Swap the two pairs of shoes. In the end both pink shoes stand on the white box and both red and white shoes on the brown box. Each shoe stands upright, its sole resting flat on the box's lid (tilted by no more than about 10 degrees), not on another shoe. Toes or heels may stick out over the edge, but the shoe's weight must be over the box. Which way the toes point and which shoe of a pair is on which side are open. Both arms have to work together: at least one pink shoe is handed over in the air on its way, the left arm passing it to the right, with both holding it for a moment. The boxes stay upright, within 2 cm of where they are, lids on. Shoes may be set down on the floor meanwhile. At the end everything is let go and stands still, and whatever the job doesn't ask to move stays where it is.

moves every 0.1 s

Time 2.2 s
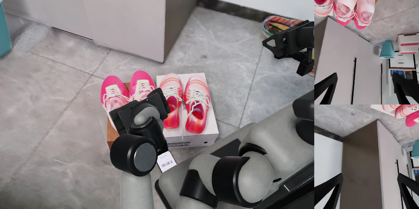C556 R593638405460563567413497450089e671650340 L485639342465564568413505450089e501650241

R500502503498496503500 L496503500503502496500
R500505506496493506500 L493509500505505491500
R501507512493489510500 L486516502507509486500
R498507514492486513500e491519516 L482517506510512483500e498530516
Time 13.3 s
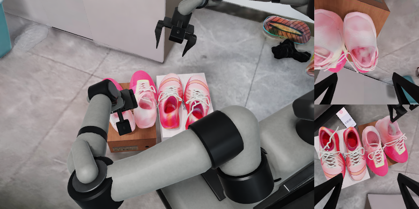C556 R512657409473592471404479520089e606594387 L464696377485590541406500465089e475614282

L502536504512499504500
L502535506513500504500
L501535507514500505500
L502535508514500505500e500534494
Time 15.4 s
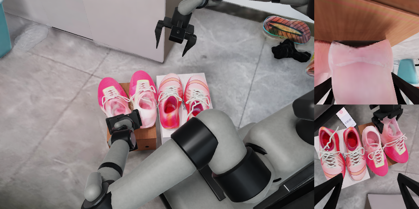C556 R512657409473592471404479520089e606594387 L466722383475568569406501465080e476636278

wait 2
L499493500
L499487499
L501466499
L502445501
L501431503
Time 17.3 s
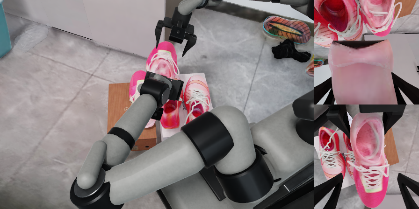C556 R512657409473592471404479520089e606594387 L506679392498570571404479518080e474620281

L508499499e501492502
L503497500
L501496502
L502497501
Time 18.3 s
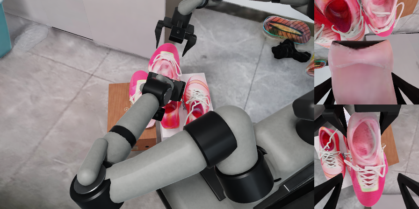C556 R512657409473592471404478519089e605594387 L507679391499571571404479520080e474619282

R488510499500486501500
R490525493499490500500
R494537486499496500500
R497541485
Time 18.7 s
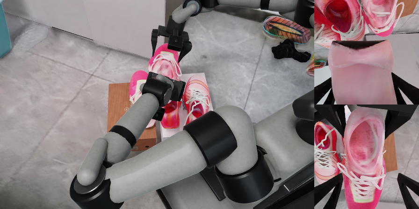C556 R509666407476592468403477508089e601600390 L507679391499571571404479520080e474619282

R498540486
R498529489e501517505
R498520491e502514505
R498509495499501500466
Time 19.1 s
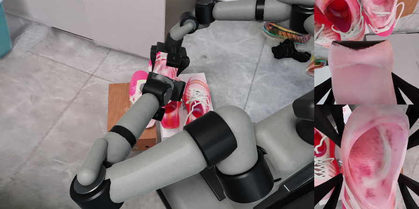C556 R508677402477592467403478507089e600606391 L507679391499571571404479520080e474619282

R500503501500501500466
R499500501501501500476
R499500502501501500477
R499500502500501500478
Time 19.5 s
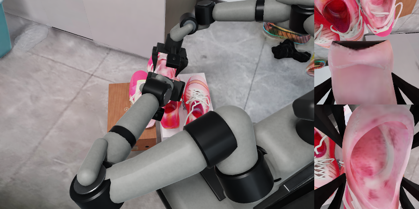C556 R508678402477592467403478508078e601606391 L507679391498571571404478519080e474618282

hold
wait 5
L501500500500501500514
L501500500500501500511
L501500500500500499510
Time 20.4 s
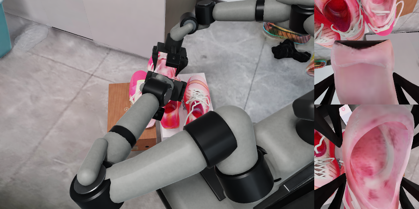C556 R508678403477592467403479509078e601606391 L507678391499570571404479520089e474619282

hold
R500499498
L498501499
R500500498 L498501500
R500500505 L498500495
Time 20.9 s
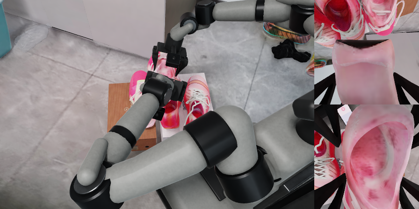C556 R508678403477592467403478509078e600607391 L508678391499570571404479520090e475618281

R501501512 L498500490
R502501528 L498500481
R502501537 L495501473e508473478
R521504531501499498490 L496511474494498500494e508477486
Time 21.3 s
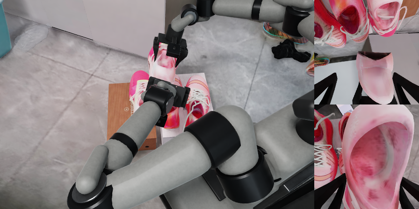C556 R509678415475592468403477510077e599609392 L510678383502571570404482521089e476613277

R538507518501497497490 L493512483492495500494
R554506503501496495490e540497503 L499516500490493499500
R566507496501497493490e552492500 L502528507485492497500
R569506491501497493490 L506529514485493496500
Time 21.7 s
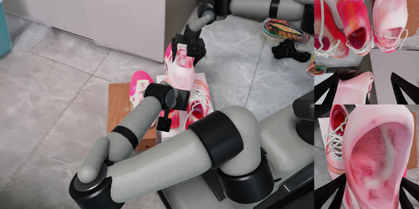C556 R530681415482593468402483504077e612608392 L511687382500582558402490514084e475615283

R570507492502498493490 L506526516486493497500e498518542
R566501492502498495490 L506525516486493497500e501516542
R563498492502497496490 L507526514485493497500
R564500492503497496490e545488481 L506520511489495498500
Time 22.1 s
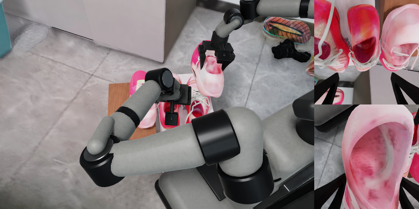C556 R556683411491595470400491500077e629601387 L515696388500591541400498505084e475622298

R565502490503498495490e544491479 L503513508493497499500
R565503489501498495490 L499506503496498500500
R565504489501498494490 L493505500
R549503491501498496490 L494503499
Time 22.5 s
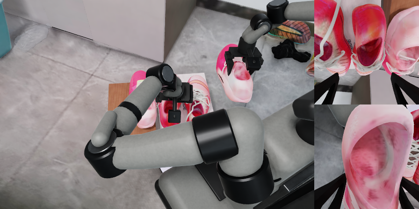C556 R581686407499596471400498498077e644598379 L516698390501593537400500503084e476624302

R530498495501498498490 L494502499
R512497498 L494502499
R504498498 L494502499
R502499498 L494502500
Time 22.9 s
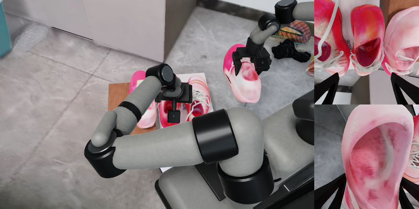C556 R585685406499596472400498497077e646596376 L516699390500593536400499503084e476624302

R502499498 L496501500
R502499498
R502499498
R502500499
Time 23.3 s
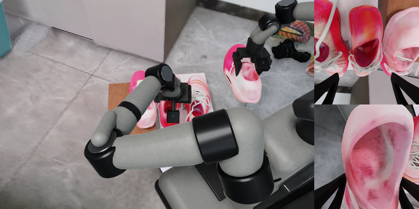C556 R586685406500596472400498497077e647596376 L515699389500593536400499502084e476624303

hold
hold
hold
L500509504500500501500
L499518508
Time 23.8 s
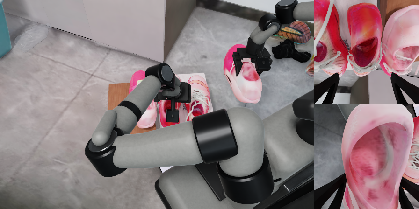C556 R586685406500596472400499496077e647596376 L514700391498593536400497502084e477626304

L499530512
L501539512
L504539512
L505534511e508534509
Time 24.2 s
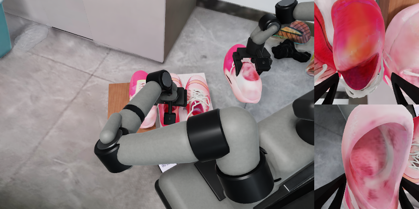C556 R586685406500596472400499496077e647596376 L512714396497593536400496502084e479635309

L505523508e507526505
L505516504
L504508501500501499460
L502503500500501500460
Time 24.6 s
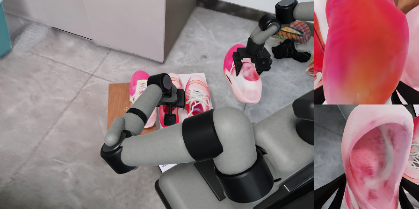C556 R586685406500596472400499496077e647596376 L513719398498593536400497503068e481641310

L500500500500500500475
L501500499500500499479
L502501499500500499479
L501501499500500500479
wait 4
L500494500
L500488500
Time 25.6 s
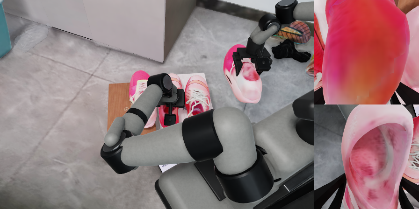C556 R586685406500596472400499496077e647596376 L513719398498593536400497503066e481641310

L502467500
L500447501
L497432506
L494430507503500502490e494470496
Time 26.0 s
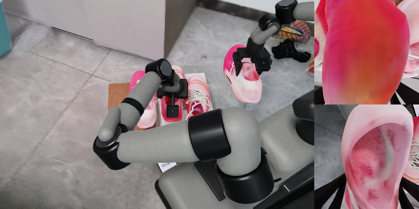C556 R586685406500596472400499496077e647596376 L515700397500594535400499503066e478630309

L483437503502498501490e494473491
L472445499501495500490
L450468496500490501490
L435483497501487502490
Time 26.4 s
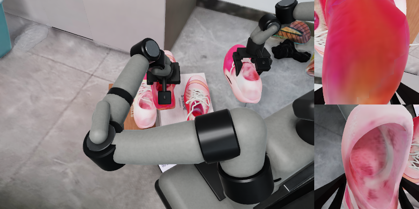C556 R586685406500596472400499496077e647596376 L502681397497593536400499494066e476621304

L428497494500486501490
L431500492499487500490e495509485
L434500494499487500490e496513491
L435502493499486499490
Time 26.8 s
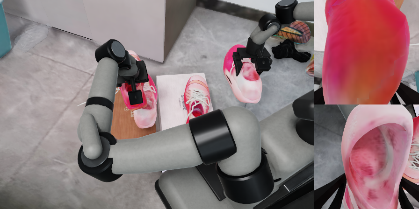C556 R586685406500596472400499496077e647596376 L477680395491593535403499477066e474622299

L443517492499488499490
L449526495501490500490
L473542497500495499490
L493556498
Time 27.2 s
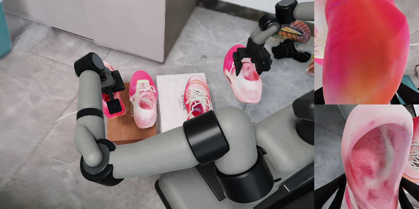C556 R586685406500596472400499496077e647596376 L455694391485594531407497464066e474630299

L506556502e507544504
L505548505e508541504
L502533503
L504520503
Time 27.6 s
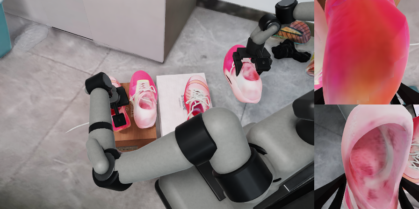C556 R586685406500596472400499496077e647596376 L457713391488595530407499464066e476644300

L499505505
L500499504
L500498503
L500498503
L500498503
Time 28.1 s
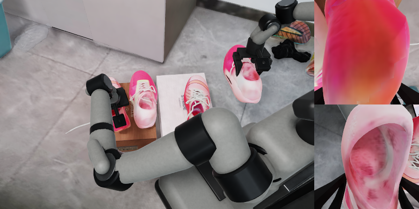C556 R586685406500596472400499496077e647596376 L457714391487594531407499464066e477645300

L500498503
L500498502
L500498502
L500498502
L500498501
